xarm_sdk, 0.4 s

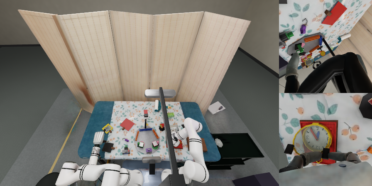R 382 -261 99, -23 -7 -97, 97 -13 -22, 12, tips 2 97 110, -11 113 140, -15 84 77, -31 79 71, -50 84 67. L 342 371 208, 46 -70 -55, 84 15 52, 102, tips 35 67 144, 43 157 141, 39 79 81, 55 75 68, 71 79 61. Camera -112 74 1216, 70 -1 -72, -2 -100 -1
right.set_servo_cartesian([382.0, -261.4, 98.7, -167.5, 5.5, 83.6])
right.set_gripper_position(100)
right.move_thumb(2.4, 97.1, 109.9)
right.move_index(-10.7, 113.3, 140.1)
right.move_middle(-14.6, 83.7, 77.5)
right.move_ring(-31.3, 78.8, 71.1)
right.move_little(-49.9, 83.9, 66.8)
left.set_servo_cartesian([341.5, 371.1, 207.5, 136.6, 40.8, 68.1])
left.set_gripper_position(850)
left.move_thumb(34.6, 67.0, 143.7)
left.move_index(42.8, 157.3, 140.5)
left.move_middle(38.7, 79.4, 80.5)
left.move_ring(54.7, 74.7, 68.1)
left.move_little(70.6, 78.8, 61.4)

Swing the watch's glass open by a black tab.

right.set_servo_cartesian([383.6, -251.3, 104.9, -167.8, 12.2, 83.6])
right.set_gripper_position(0)
right.move_index(-10.7, 113.0, 139.9)
